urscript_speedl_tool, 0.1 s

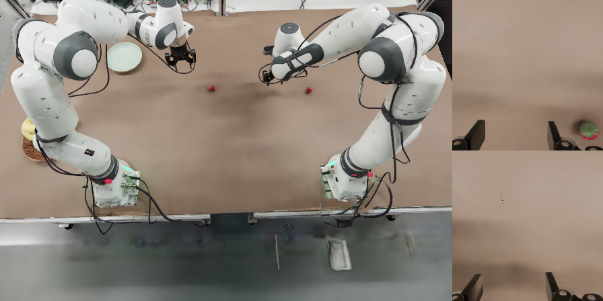R 249 1069 762, 3 100 0, 99 -3 15, 64. L -206 1006 806, 0 100 -2, 99 0 17, 64. Camera 1131, 0 94 35, 100 0 0

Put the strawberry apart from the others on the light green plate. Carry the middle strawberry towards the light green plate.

speedl(in_tool([-0.032, 0.143, 0.003, 0.00, -0.01, 0.08]), a=5) # right
rq_move(62) # right
speedl(in_tool([-0.069, 0.090, 0.035, 0.01, 0.00, -0.08]), a=5) # left
rq_move(64) # left
